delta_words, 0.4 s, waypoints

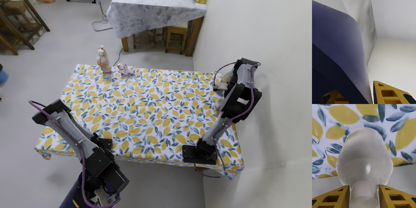R 452 694 466, 8 99 -12, 33 9 94, 28. L -269 642 -52, -58 41 -71, -24 -91 -33, 11. Camera 842, 2 86 51, 100 -2 0

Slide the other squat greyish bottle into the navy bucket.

R left 171 up 30 near 59 tipaway 2 ccw 1 tipleft 17 close 28 L right 0 close 11
